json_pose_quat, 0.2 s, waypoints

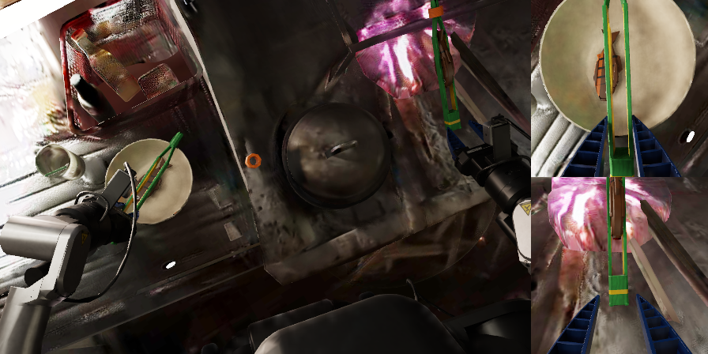R 337 -498 35, 82 -5 -57, -3 -100 5, 46. L 404 251 6, 23 -26 -94, -76 -65 0, 28. Camera 183 9 1001, 19 -7 -98, -32 -95 0
{"right": {"position": [0.337, -0.498, 0.035], "rotation": [0.028, 0.885, 0.000, 0.465], "gripper": 0.046}, "left": {"position": [0.404, 0.251, 0.006], "rotation": [0.073, 0.895, -0.410, 0.160], "gripper": 0.028}}

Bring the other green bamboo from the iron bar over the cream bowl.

{"right": {"position": [0.357, -0.500, 0.021], "rotation": [0.020, 0.884, 0.004, 0.466], "gripper": 0.047}, "left": {"position": [0.403, 0.251, 0.006], "rotation": [0.073, 0.895, -0.410, 0.159], "gripper": 0.000}}
